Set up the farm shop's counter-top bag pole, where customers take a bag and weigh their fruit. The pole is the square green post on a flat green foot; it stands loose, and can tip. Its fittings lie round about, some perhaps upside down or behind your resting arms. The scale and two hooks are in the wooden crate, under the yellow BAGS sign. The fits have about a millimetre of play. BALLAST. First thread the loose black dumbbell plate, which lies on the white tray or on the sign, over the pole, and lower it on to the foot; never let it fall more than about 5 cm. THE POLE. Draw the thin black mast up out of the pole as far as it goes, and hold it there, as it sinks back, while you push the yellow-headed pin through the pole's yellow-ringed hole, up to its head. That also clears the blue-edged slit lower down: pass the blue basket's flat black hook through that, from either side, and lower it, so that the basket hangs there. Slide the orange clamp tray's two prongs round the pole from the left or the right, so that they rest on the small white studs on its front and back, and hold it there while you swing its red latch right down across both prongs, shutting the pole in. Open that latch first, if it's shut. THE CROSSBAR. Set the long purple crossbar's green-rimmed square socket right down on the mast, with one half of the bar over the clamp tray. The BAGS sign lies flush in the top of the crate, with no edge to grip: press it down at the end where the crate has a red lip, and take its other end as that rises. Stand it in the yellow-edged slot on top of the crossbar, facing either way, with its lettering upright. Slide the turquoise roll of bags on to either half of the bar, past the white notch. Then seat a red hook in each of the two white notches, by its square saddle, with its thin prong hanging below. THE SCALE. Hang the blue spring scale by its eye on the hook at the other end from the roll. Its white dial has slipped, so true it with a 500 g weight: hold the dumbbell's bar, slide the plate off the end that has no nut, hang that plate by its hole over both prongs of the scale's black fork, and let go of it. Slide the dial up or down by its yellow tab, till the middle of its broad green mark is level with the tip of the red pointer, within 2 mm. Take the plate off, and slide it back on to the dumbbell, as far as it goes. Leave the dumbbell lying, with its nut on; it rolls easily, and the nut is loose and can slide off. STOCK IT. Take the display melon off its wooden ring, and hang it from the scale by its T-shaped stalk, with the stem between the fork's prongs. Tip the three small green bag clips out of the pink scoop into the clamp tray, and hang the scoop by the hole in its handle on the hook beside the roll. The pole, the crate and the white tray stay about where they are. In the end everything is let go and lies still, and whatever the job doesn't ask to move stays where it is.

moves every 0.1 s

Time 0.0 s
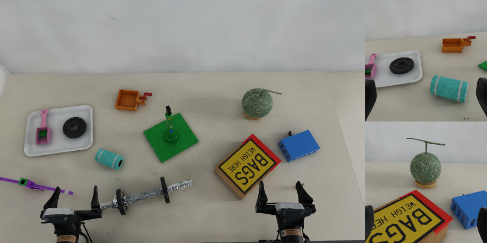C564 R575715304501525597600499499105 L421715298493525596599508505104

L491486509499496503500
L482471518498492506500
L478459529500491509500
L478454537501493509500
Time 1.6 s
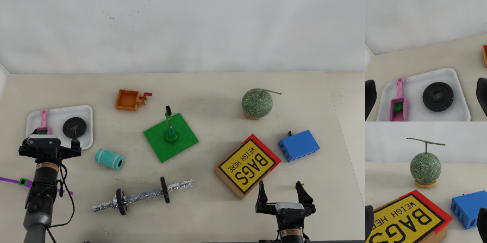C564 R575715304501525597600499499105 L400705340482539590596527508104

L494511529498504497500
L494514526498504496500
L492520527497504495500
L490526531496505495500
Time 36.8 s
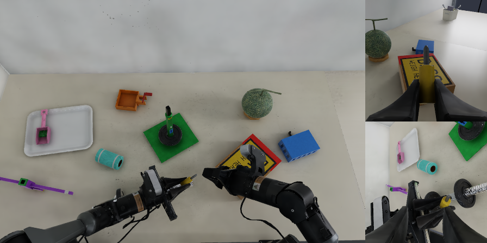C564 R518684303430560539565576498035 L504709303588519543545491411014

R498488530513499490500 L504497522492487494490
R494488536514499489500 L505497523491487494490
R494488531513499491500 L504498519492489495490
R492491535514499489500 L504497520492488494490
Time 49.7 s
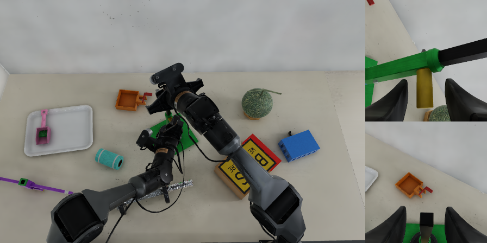C564 R487674361460564566585499553039 L492716356516535592542413525038

R510485480 L497492471
R521481477498503500500 L492487464497502499500
R529481478497505499500 L488484463495502498500
R538496489496510499500 L485485475493505496500
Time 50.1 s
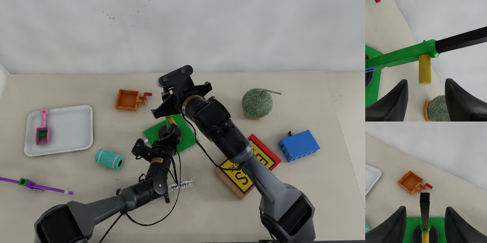C564 R493667354460564566586500551039 L491712345519537591541413527038

R542509500494513498500 L488490484490508494500
R546518509493516498500 L490493491489510493500
R533515508495511498500 L493497495492507495500
R533515508496511498500 L494494492493508495493
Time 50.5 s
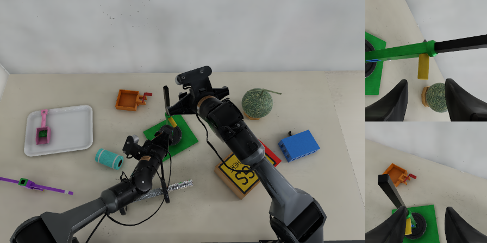C564 R505671355470568567592502539039 L487709343530543585537413532037

R536516508496513499500 L493491490493509494493
R542518510495515499500 L493487488493512493500
R531513509497511499500 L495491491495509495500
R531513509497511499540 L496489487496510495500
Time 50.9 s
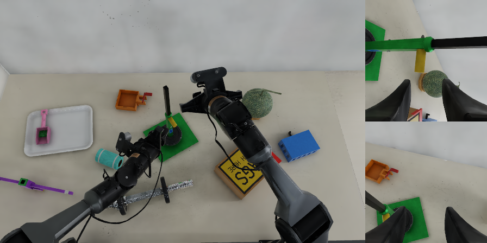C564 R516676358480572567596502527047 L485705340541546579533412534032

R534516508497513499540 L495485484497511495500
R541519510497515499540 L494481481497514494500
R531514508498511499530 L496486485498511495500
R531513508498511500517 L497485481499511495500
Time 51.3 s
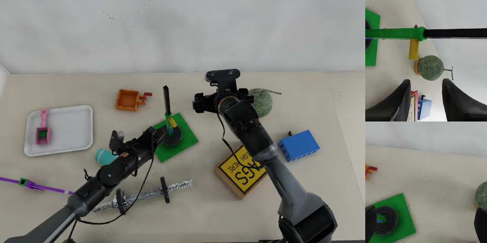C564 R526682360489575566599502514101 L483700336553545572532411532032

R534515508498512500505 L496482477500512494500
R540518509497515500500 L495477473499514493500
R531514507498511499500 L498482479500511494500
R531515506498511499500 L498483475500512494500
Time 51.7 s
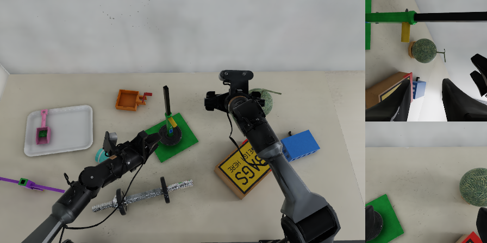C564 R536687362498577564600502501104 L481694329564541565530409529032

R534517506498513499500 L496481471502513495500
R540520506498515500500 L496476465503515494500
R531515505499511500500 L499481472502512495500
R531516505499511499500 L499482470503512495500
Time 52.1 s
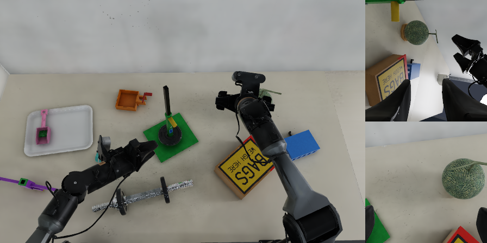C564 R546693363507578562599502487104 L480687321573536557528407523032

R534517504498512499500 L498482465504513496500
R540521504498515499500 L498479459505515495500
R531517503498512499500 L501483467504512496500
R531519503498512500500 L503486467505512497500
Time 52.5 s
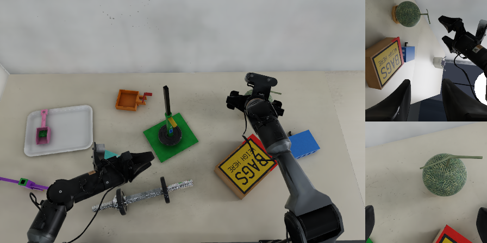C564 R556698364515579559597501474104 L479682311581531549527405515032

R534522503498513500500 L504486464506513497500
R540527503497515500500 L505485458507515496500
R531522502497511499500 L505488467505512496500
R531522501497511499500 L504491481503507497500
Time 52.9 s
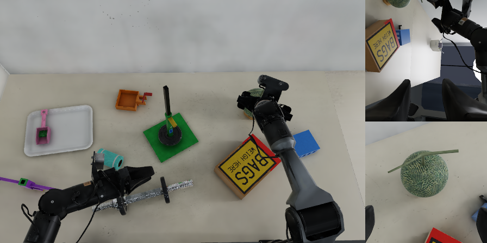C564 R566704364522581555592501461104 L480679300587528540528404507032

R533524500497512499500 L503494492501503497500
R539528499497515500500 L502495496501502498500
R530522499497511499500 L502495496501502498500
R530523498497511500500 L502495496501502497500
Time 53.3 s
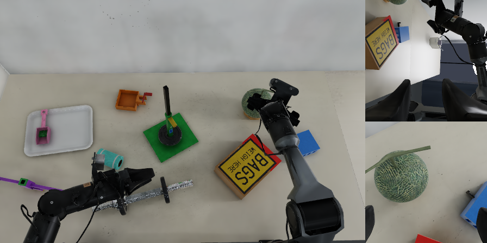C564 R576710364529582549586500449104 L480679299588527539527404506032

R533524497497512500500 L502495497
R538529496497515500500 L501497498
R529523497497512500500
R529523496498512500500
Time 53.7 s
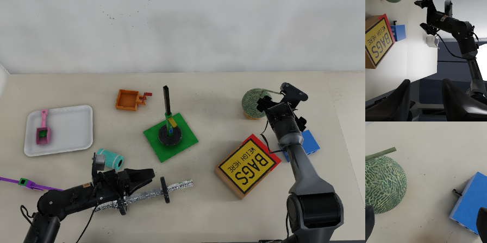C564 R586717363535583543578500438104 L481678299589525538525403505032

R532525494498513500500
R537529492498515500500
R528523493497511500500
R528523492497511500500
